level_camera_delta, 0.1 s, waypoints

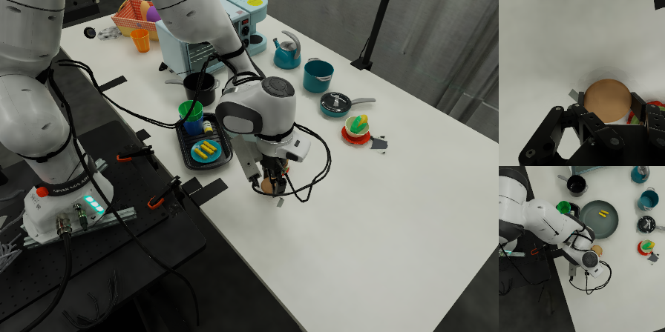R 66 756 526, 2 100 -4, -33 4 94, 64. Camera 791, 0 78 62, 100 0 0

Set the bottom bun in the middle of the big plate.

R482443546504501502460
